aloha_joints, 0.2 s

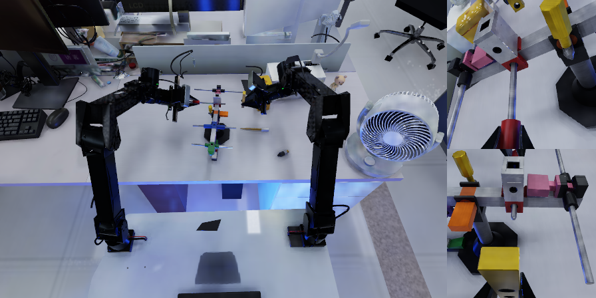R joints 4 123 102 -47 -61 -67, 462 -113 142, 8 87 -48, 99 -10 -1, 16. L joints -9 122 94 -24 56 86, 478 75 133, 18 -88 -44, -84 9 -53, 13. Camera -195 -25 835, 54 0 -84, -3 -100 -1
[-0.158, 2.130, 1.648, -0.416, 0.970, 1.497, 0.15, 0.076, 2.152, 1.785, -0.815, -1.057, -1.167, 0.18]

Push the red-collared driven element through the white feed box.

[-0.185, 2.130, 1.639, -0.373, 0.956, 1.457, 0.00, 0.076, 2.152, 1.785, -0.815, -1.057, -1.167, 0.00]
